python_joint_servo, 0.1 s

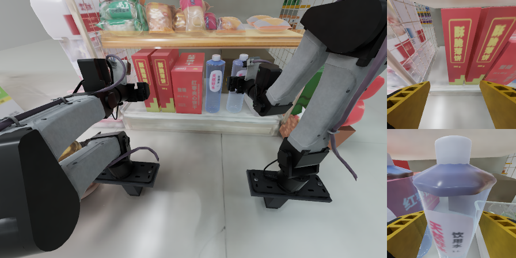R joints 14 94 22 71 0 -1, 397 -146 171, 97 26 -2, 26 -97 1, 81. L joints 16 28 13 -2 16 4, 264 282 177, 96 0 -29, 1 -100 1, 87. Camera -233 -7 422, 74 9 -66, 10 -100 -2
right.servo_j([0.250, 1.638, 0.377, 1.239, -0.008, -0.018])
right.gripper.move(0.081)
left.servo_j([0.282, 0.485, 0.224, -0.043, 0.276, 0.069])
left.gripper.move(0.087)

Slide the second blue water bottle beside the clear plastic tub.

right.servo_j([0.245, 1.613, 0.387, 1.215, -0.013, -0.011])
right.gripper.move(0.094)
